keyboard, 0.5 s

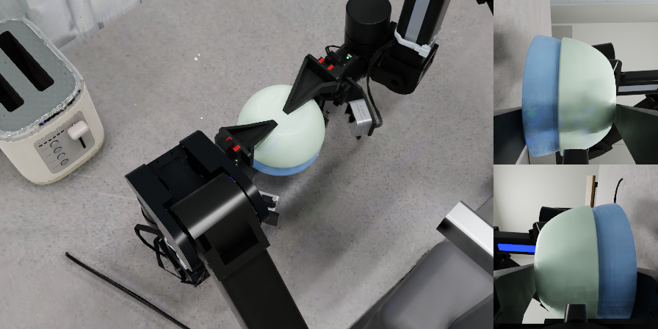R 59 784 455, -70 1 -72, -2 100 3, 72. L 29 783 422, 74 0 68, 1 -100 -1, 73. Camera 943, 0 90 44, 100 0 0

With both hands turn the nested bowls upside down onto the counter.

R> x11 L> d1 x11
